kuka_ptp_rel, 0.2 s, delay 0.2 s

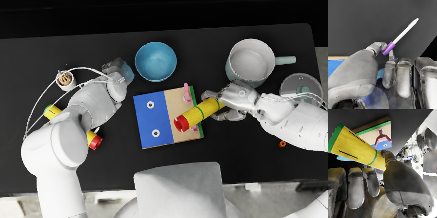R joints 129 -52 -71 103 -78 -38 17, 426 -154 146, 11 52 -85, -88 -35 -32, 45, tips -59 -64 200, -56 -121 200, -30 -76 98, -10 -80 92, 9 -86 81. L joints 106 -10 -62 64 -88 -6 -9, 586 151 36, 23 39 -89, 86 -51 0, 12, tips -40 87 188, -43 108 191, -25 80 96, -5 82 91, 13 87 82. Camera 124 27 1283, 26 -3 -96, -11 -99 0

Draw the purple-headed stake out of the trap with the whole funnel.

R: GRIP(36.8)
L: PTP_REL {A1 -0.95, A2 0.21, A3 0.07, A4 -0.92, A5 -0.17, A6 -0.19, A7 -0.05}
L: GRIP(5.0)
